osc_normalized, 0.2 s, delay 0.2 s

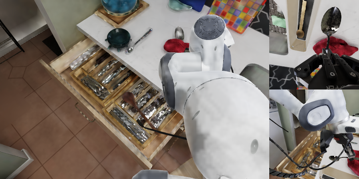R 444 -480 348, 21 -42 -88, 85 52 -5, 11. Camera 167 -13 952, 43 -24 -87, -51 -86 -2

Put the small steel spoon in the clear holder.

[-0.137, -0.065, -0.069, -0.018, -0.018, -0.112, 0.99]
